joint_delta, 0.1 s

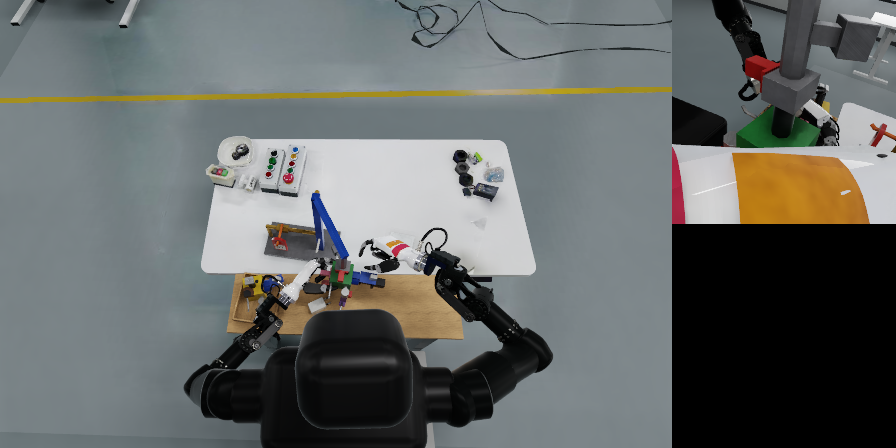R joints 29 -40 53 108 -73 21 -9, 356 -63 236, -33 89 -32, 90 40 18, 30, tips -71 111 181, -80 170 200, -69 120 144, -87 119 134, -108 124 126. L joints -3 17 -48 -88 85 8 -21, 332 15 158, -17 -97 16, 99 -17 2, 64, tips -1 129 174, 1 212 181, 17 144 132, 32 153 122, 53 161 116. Camera -15 8 1237, 44 1 -90, 1 -100 -1

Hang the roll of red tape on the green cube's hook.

R550540471526515517407506t500500500i500499500 L500500500500500500500485t500500500i500499500
